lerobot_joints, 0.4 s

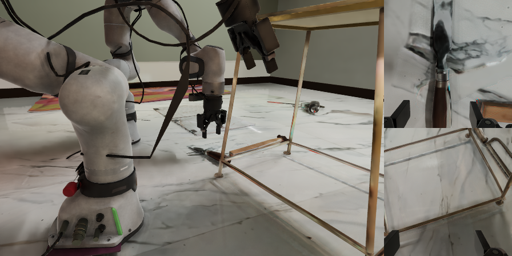R joints -4 -63 -7 -160 -1 125 -9, 352 -358 395, 47 2 -88, 0 -100 -3, 88. L joints -30 3 -6 -146 0 148 -151, 366 34 102, 0 0 -100, 92 40 0, 73. Camera 82 -837 431, 21 93 -31, 97 -22 0
{"right_j1.pos": -3.9, "right_j2.pos": -62.7, "right_j3.pos": -7.3, "right_j4.pos": -160.3, "right_j5.pos": -1.2, "right_j6.pos": 125.4, "right_j7.pos": -8.9, "right_grip.pos": 100, "left_j1.pos": -29.9, "left_j2.pos": 3.1, "left_j3.pos": -6.4, "left_j4.pos": -145.6, "left_j5.pos": 0.4, "left_j6.pos": 148.3, "left_j7.pos": -151.0, "left_grip.pos": 82}

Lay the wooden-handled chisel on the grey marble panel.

{"right_j1.pos": -3.9, "right_j2.pos": -62.7, "right_j3.pos": -7.3, "right_j4.pos": -160.3, "right_j5.pos": -1.2, "right_j6.pos": 125.4, "right_j7.pos": -8.9, "right_grip.pos": 100, "left_j1.pos": -30.3, "left_j2.pos": 12.0, "left_j3.pos": -5.9, "left_j4.pos": -145.5, "left_j5.pos": 2.1, "left_j6.pos": 157.2, "left_j7.pos": -151.3, "left_grip.pos": 82}
